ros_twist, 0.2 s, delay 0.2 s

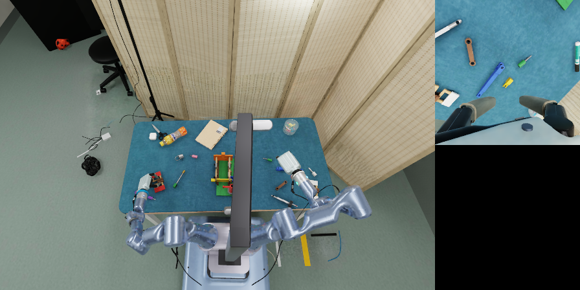R 366 -304 271, 33 -4 -94, 80 55 25, 30, tips -6 70 133, -4 123 141, -12 86 85, -30 86 81, -49 91 78. L 369 436 25, 29 -65 -71, 92 39 2, 25, tips -8 71 134, -6 121 142, 5 86 85, 23 87 81, 41 93 78. Camera -154 43 1403, 49 1 -87, -1 -100 -1

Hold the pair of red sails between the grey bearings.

right_twist: {linear: {x: 0.000, y: 0.000, z: 0.000}, angular: {x: 0.00, y: 0.00, z: 0.00}}
right_gripper: {position: 0.033}
right_thumb: {thumb_x: 0.000, thumb_y: 0.000, thumb_z: 0.000}
right_index: {index_x: 0.000, index_y: 0.000, index_z: 0.000}
right_middle: {middle_x: 0.000, middle_y: 0.000, middle_z: 0.000}
right_ring: {ring_x: 0.000, ring_y: 0.000, ring_z: 0.000}
right_little: {little_x: 0.000, little_y: 0.000, little_z: 0.000}
left_twist: {linear: {x: 0.000, y: 0.000, z: 0.000}, angular: {x: 0.00, y: 0.00, z: 0.00}}
left_gripper: {position: 0.031}
left_thumb: {thumb_x: 0.000, thumb_y: 0.000, thumb_z: 0.000}
left_index: {index_x: 0.000, index_y: 0.000, index_z: 0.000}
left_middle: {middle_x: 0.000, middle_y: 0.000, middle_z: 0.000}
left_ring: {ring_x: 0.000, ring_y: 0.000, ring_z: 0.000}
left_little: {little_x: 0.000, little_y: 0.000, little_z: 0.000}
